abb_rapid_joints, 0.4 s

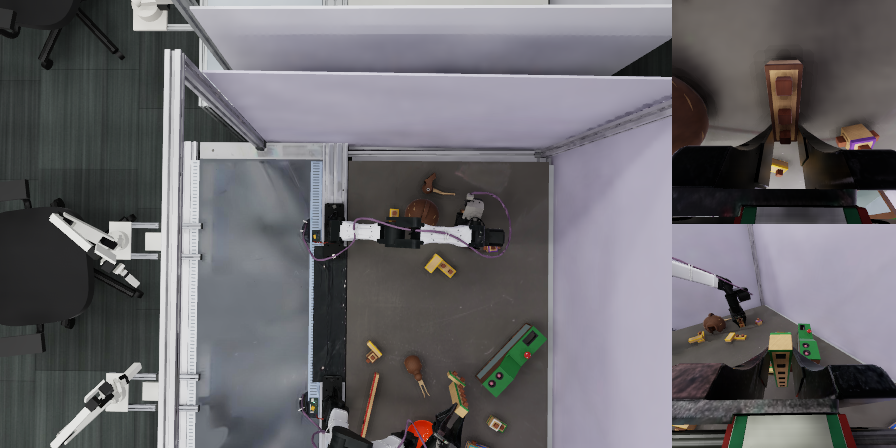R joints -15 92 43 75 -65 25, 398 -245 259, 60 78 17, 80 -60 -3, 31. L joints -2 129 105 -62 -14 -82, 447 301 20, 5 25 -97, 99 -16 1, 31. Camera 56 289 2009, -3 2 -100, 100 1 -3
T_ROB_R: MoveAbsJ [-14.7,92.1,43.0,75.4,-65.3,25.3], vmax, fine, tool0;
T_ROB_R: g_MoveTo 31.3;
T_ROB_L: MoveAbsJ [-2.3,129.2,104.6,-62.2,-14.5,-82.1], vmax, fine, tool0;
T_ROB_L: g_MoveTo 31.2;

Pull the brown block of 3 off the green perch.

T_ROB_R: g_MoveTo 0.0;
T_ROB_L: MoveAbsJ [-2.3,129.2,104.6,-62.2,-14.5,-82.2], vmax, fine, tool0;
T_ROB_L: g_MoveTo 81.6;
